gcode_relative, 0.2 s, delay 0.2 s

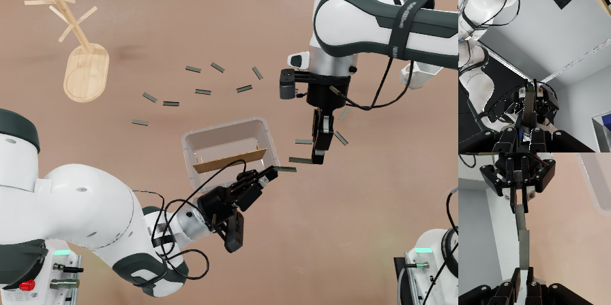R 172 -156 316, -69 4 -72, 71 -14 -69, 13. L 148 -60 283, 38 -81 45, 71 -5 -70, 13. Camera -93 20 1037, 36 1 -93, -1 -100 -1

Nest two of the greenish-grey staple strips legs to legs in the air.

T1 G91 G1 X-0.1 Y-0.1 Z0.2 A0.0 B0.0 C0.0 S0.3
T2 G91 G1 X-0.4 Y0.2 Z-0.4 A0.0 B0.0 C0.0 S0.4
